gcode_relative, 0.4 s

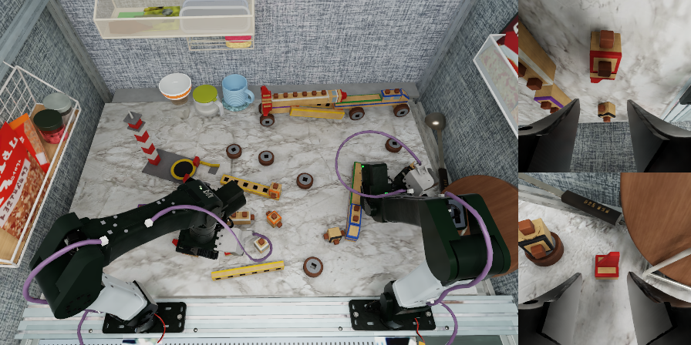R 301 -425 58, 31 -92 -26, -95 -32 -1, 49. L 172 206 77, 4 22 -98, -99 14 0, 49. Camera -117 3 859, 54 1 -84, -1 -100 -2

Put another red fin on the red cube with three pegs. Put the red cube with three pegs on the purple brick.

T1 G91 G1 X0.0 Y0.0 Z0.0 A0.0 B0.0 C0.0 S49.6
T2 G91 G1 X-0.1 Y1.8 Z-11.6 A0.2 B0.2 C-0.9 S49.9
